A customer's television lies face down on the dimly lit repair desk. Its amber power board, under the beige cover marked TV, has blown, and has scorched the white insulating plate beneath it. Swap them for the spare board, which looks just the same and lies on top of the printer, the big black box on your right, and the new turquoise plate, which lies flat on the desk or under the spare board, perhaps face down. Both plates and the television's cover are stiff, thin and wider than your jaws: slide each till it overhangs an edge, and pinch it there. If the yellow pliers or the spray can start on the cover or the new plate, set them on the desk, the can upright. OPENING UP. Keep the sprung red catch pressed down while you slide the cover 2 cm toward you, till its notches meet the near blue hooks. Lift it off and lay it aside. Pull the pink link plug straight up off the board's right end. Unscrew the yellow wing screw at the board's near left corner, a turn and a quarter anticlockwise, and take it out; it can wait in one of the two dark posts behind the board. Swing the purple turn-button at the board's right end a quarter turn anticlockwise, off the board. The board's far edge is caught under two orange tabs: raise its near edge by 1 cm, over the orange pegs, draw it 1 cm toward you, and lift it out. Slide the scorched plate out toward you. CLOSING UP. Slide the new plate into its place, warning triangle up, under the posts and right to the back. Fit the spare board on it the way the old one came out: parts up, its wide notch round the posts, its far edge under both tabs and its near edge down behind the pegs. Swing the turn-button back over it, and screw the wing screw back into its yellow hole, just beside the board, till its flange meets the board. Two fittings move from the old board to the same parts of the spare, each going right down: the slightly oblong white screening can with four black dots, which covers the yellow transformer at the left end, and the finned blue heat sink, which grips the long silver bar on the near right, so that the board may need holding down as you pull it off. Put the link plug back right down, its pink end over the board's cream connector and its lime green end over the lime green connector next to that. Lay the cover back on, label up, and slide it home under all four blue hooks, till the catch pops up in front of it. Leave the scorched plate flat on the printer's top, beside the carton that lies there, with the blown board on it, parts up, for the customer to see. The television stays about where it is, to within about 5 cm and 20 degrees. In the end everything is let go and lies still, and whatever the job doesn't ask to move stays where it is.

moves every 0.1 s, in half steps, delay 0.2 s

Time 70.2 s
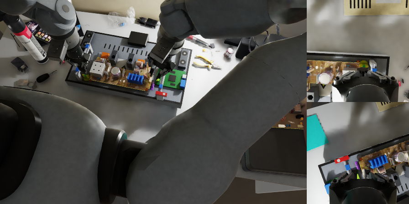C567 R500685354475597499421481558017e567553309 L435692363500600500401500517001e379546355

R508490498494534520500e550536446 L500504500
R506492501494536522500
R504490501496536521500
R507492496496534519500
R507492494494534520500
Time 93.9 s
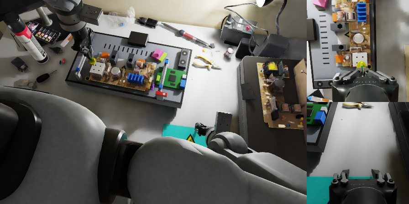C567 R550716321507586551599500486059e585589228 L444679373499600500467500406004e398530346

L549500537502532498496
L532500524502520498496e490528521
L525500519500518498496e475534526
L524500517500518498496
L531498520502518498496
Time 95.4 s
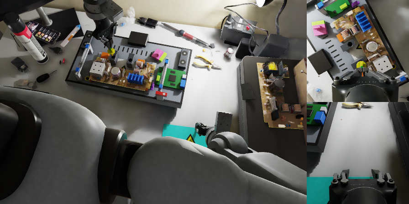C567 R551716321507586551599500486059e585589228 L459682384500600500432500426004e395548357

Le493510506
hold
hold
hold
L498502502
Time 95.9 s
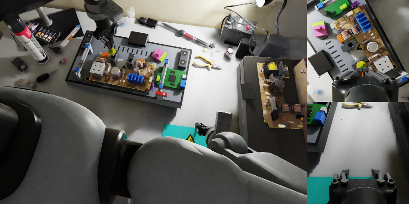C567 R551716321507586551599500486059e585589228 L459682384500600500432500427004e394550358

L497506503
L497510503
L498512502e486524511
L498510502e484526512
L502512498
L502510500
L500510500
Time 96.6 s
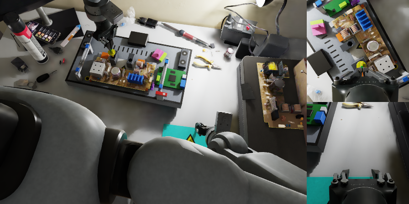C567 R551716321507586551599500486059e585589228 L459685384501600500432500427004e393553359

L500510502
L500512502e491522508
L498512502e490522508
L500510498
L500500500
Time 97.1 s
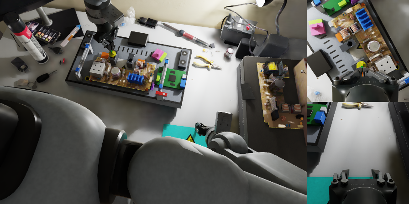C567 R551716321507586551599500486059e585589228 L459687384501600500432500427004e392555360

hold
L500498500
hold
L500496498
L500492498
L500498498
L500508498
L500510498
L500512498
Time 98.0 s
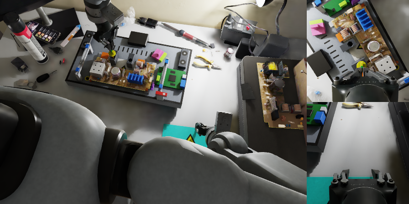C567 R551716321507586551599500486059e585589228 L459687384501600500432500427004e391557361

L500512502e493518506
L498512500e493518506
L498510500
L500510502
L500510502
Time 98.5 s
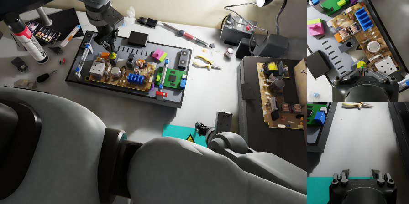C567 R551716321507586551599500486059e585589228 L459690384501600500432500427004e391559362

L500510502
L500512500
L500512500
L500500500
hold
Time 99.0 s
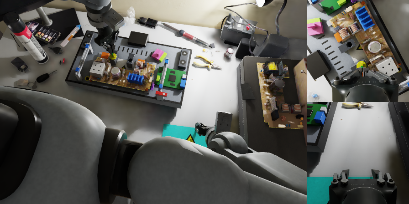C567 R551716321507586551599500486059e585589229 L459691384501600500432500426004e391560362

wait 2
R500506500
R500510500
R500508500
R500508500
R500512500
R500508500
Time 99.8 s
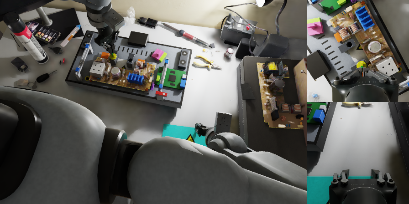C567 R551717321507585551599501486059e586589232 L459691384501600500432500426004e391560362

R500500500500500500500
R500500500
R500498500
R498496500
hold
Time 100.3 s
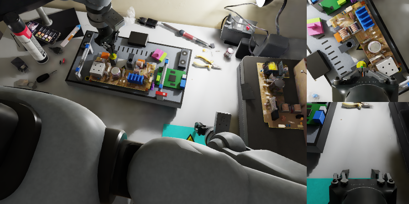C567 R551717322507585552599500486059e586588233 L459691384501600500432500427004e391560362

hold
hold
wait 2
R498500492 L500500500500500500516
R499502486 L500500500500500500516
R497502478 L500500500500500500513
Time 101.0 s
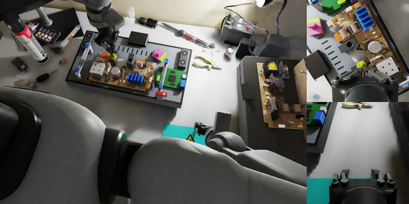C567 R550717322507585552599500486059e586589232 L459691384501600500432500427006e391560362

R497500476
R502500469500514500500
R507502466500524500500
R502504461498528502500
R501504457497530503500e504498509
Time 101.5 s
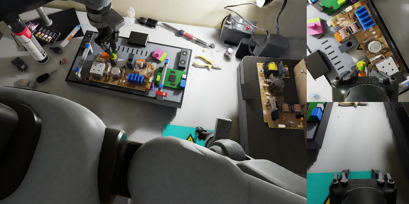C567 R552717316512585552597500478059e584589227 L459691384501600500432500427019e391560362

R499504455497530503500e509496523 Le492510502
R497506456498528500500 Le490510502
R495506456498528500500
R492506455497528503500e500518500
R491506457497526503500e479534447
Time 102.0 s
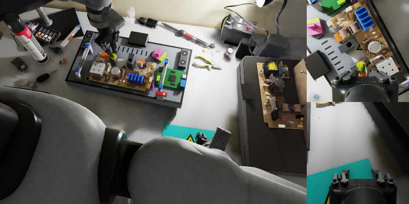C567 R553717306526585546587501450059e584591227 L459691384501600500432500427019e390561362

R492506463498524502500
R491506469498520502500
R493506479498512500500e467530442
R494506481496510501500e462530437
R493506479498512502500
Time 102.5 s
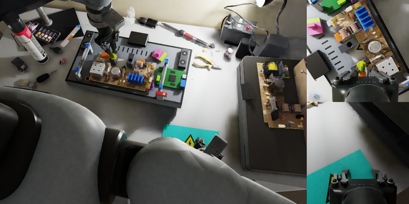C567 R552717300533585542578501437059e579597219 L459691384501600500432500427019e390561362

R495506478498512502500
R495506478496510501500e466522456
R493506479496510501500e458526448
R495506478498512502500
R497506484498508502500
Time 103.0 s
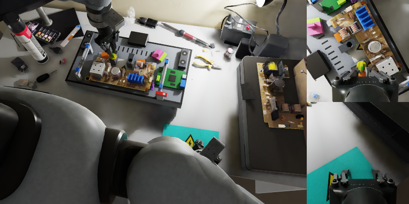C567 R551717298536585539573501431059e573602210 L459691384501600500432500427019e390561362

R498506488e489506488
R498506490e492504491
R498506490
R498506490
R498506490
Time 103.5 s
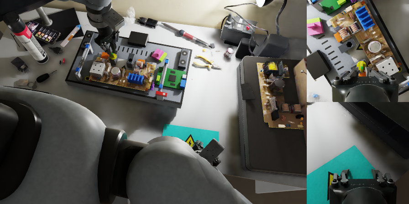C567 R551717297537585538570501429059e570604206 L459691384501600500432500427019e390561362

R498506492
R498506492
R499490496 L500490500
R500476500496498501500 L500478500
R500474520494488501500 L502470500
R501480535493480504500e523478524 L502470500
R503488544489474506500e530476535 L503482483497484495507
R503492544487470507500 L505492466494470491507
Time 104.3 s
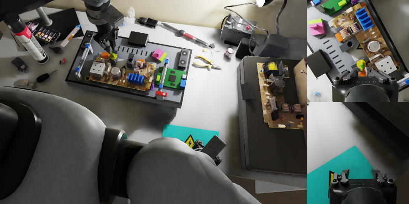C567 R550714299530589534576499436059e574599211 L459686384501600500434501425020e387560361

R508492549487468505494 L505500456494466489512
R510496545485470505494 L508500453494466489509
R510494549487470507493 L506500454494466489512e470496494
R511494551487470507500 L506500454494468489508e476490493
R511496551487470505495e535472576 L501498459494468491512
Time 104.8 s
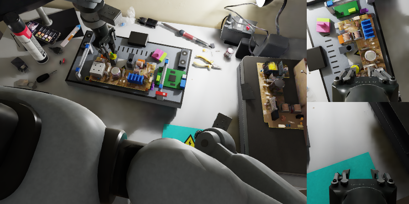C567 R550713308514595527591498459053e582594223 L461685374512599497461501408036e379560360

R510494549489470504500 L500500461494468491509
R509496533492482502500 L500500473497482495506e504470491
R508498527494486501500e516480548 L498500488e519464492
R503500526493484504500
R507500525493486504500
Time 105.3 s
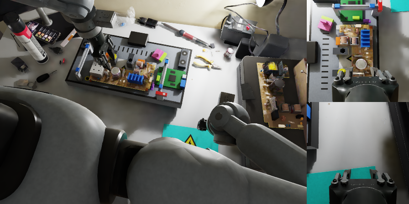C567 R550713315506598520597499476049e587590235 L461685368518598496478500402046e377556359

R507498521496488501500 Le527468492
R505502515498494500500 Le537458490
R502508510 L497500503
R503512505500498500500
R500512500 Le536462488
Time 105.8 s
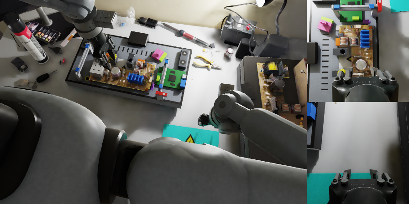C567 R551714319502599517599500484049e589586245 L461685368517598496477500403046e383550357

R502510502 Le548452484
R500506502 L499498506
hold
hold
hold
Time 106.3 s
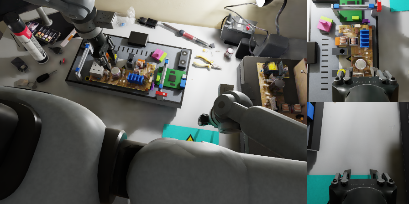C567 R551716319503599516599500485049e590585248 L461685368517598496477500403046e386547356

hold
hold
hold
hold
hold
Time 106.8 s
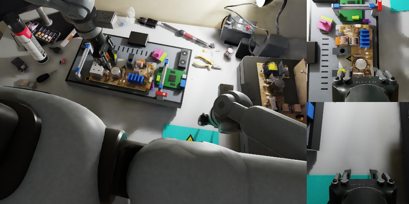C567 R551716319502599516599500485049e590585248 L461685368517598496477500403046e387546356

hold
R500504500
R500510498
R500510498
R502510498
R502512500
R500500500
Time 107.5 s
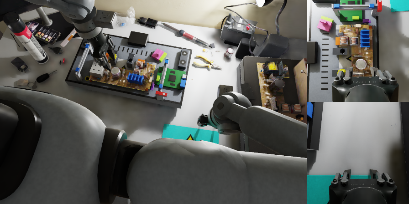C567 R551717320502599517599500485049e590584250 L461685368517598496477500403046e387545356

R500500500
R502504502
hold
hold
hold
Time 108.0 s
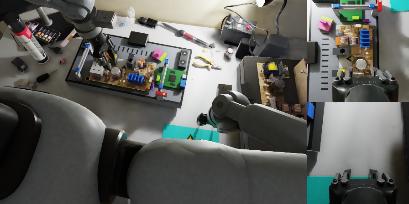C567 R550717320502599516599501485049e590584251 L461685368517598496477500403046e388547356

R503500493 L502518500
R503500487 L506536499
R504500481 L505548497
R502500481 L506546499e529522512
R502500479500506500500 L506546501e529522510
R503500477500510500500 L506546501
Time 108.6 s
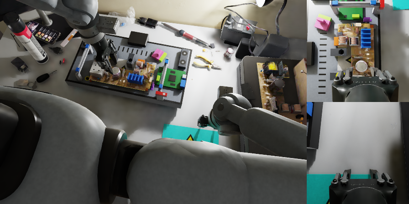C567 R551717317503599517599500484049e589585246 L463694368518598496477500403046e391551358

R503502475500516500500 L502528500
R502502473500518500500 L500508500
R502500469498520500500
R499500467498522502500
R500500471498520502500
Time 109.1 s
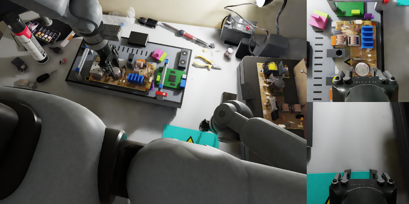C567 R553717312505599516596500472049e588588239 L463699368517598496478500403046e394554360

R500502471498520500500e492506471
R500502471500522500500e493502477
R498502470500522500500
R497502466498522502500
R495502466498520502500
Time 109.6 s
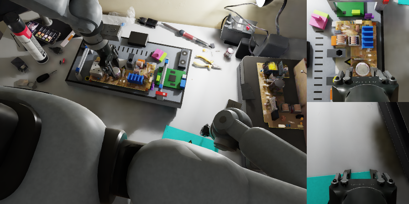C567 R553717306508598516589500454049e585590231 L463699368517598496477500403046e394554360

R495502466498522500500
R493502467498522500500
R491502469498518502500
R490502473498516502500
R493502477498514500500e497496495
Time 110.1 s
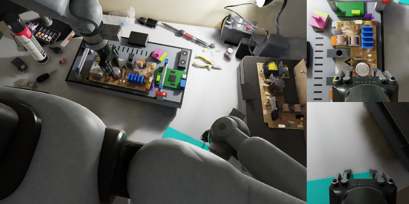C567 R553717300510598514578501438049e583591224 L463699368517598496477500403046e394554360

R494502483498508500500e500494500
R494502483498506500500
R494502483498508500500
R492502481498510502500
R492502481498510502500
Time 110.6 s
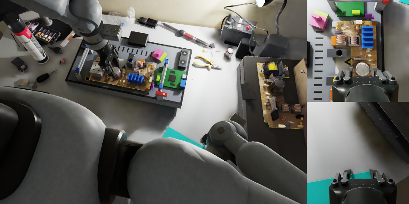C567 R553717297512598513573500432049e582591222 L463699368517598496477500403046e394554360

R494502483498508500500
R496502489
R496502491
R496502493
R496502493
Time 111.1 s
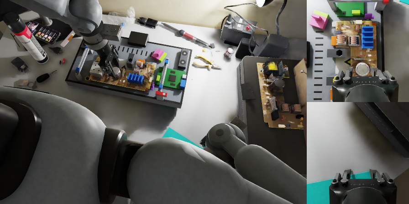C567 R552717296512598513570501428049e581592221 L463699368517598496477500403046e394554360

R496502493
R496502493
R496502493
R496502493
R496502493 L500500500502498500460
R496502493 L500500500502498500460
R496502493 L500502498500500500464
R496502493 L500502500500500500466
R496502493 L500500500500500500466
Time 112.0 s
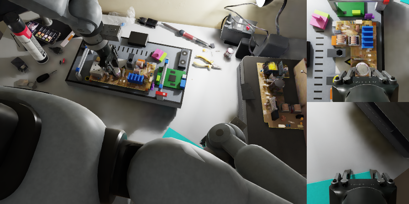C567 R552717296512598513570501428049e581592221 L463699368517598496478500402034e394554360

R496502493 L500500500500500500466
R496502493
R496502493
R496502493
R496502493
R496502493
R496502493
R496502493
R496502493
R496502493 L500498502494500501490
R496502493 L500494502490500502490
R496502493 L501492504488500502490
R496502493 L501492504488500502490
R496502493 L501496504492500502490
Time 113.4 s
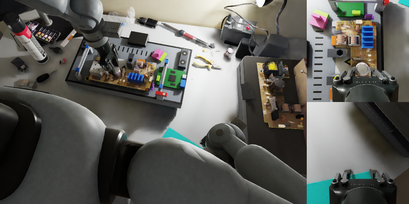C567 R552717296512598513570501428049e581592221 L463698368516598491478494403034e395554360

R496502493
R496502493 L499500496
R496502493 L498500490
R496502493 L497498486
R496502493 L496498482
